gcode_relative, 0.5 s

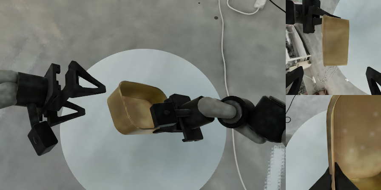R 422 -37 156, -16 72 -68, 97 23 1, 2. L 461 102 262, 5 -77 -63, -25 60 -76, 89. Base. Camera 299 -15 709, 36 2 -93, -1 -100 -3

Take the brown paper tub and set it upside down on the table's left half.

T1 G91 G1 X-3.5 Y8.9 Z0.8 A2.3 B3.7 C-5.2 S1.0
